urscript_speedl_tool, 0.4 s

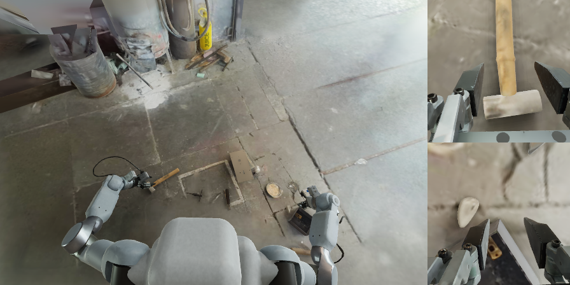R 533 1381 256, -6 99 16, 93 0 36, 38. L -408 1376 404, 46 83 31, 55 0 -83, 52. Camera 1462, -1 90 44, 100 1 0

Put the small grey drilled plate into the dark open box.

speedl(in_tool([0.072, 0.030, 0.029, -0.11, -0.01, 0.72]), a=5) # right
rq_move(28) # right
speedl(in_tool([0.000, 0.000, 0.000, 0.00, 0.00, 0.00]), a=5) # left
rq_move(123) # left
